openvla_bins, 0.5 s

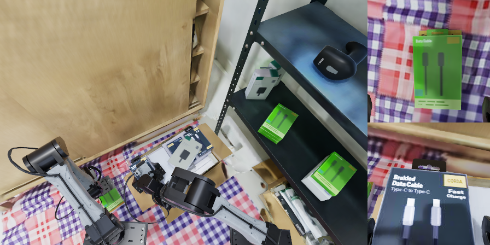R -182 229 977, -50 -29 81, 75 -61 25, 97. L -406 324 1002, -26 29 92, 79 -48 38, 98. Camera 1226, 2 -49 -87

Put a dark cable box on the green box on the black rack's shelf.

134 135 134 114 131 138 255 128 128 128 128 128 128 255
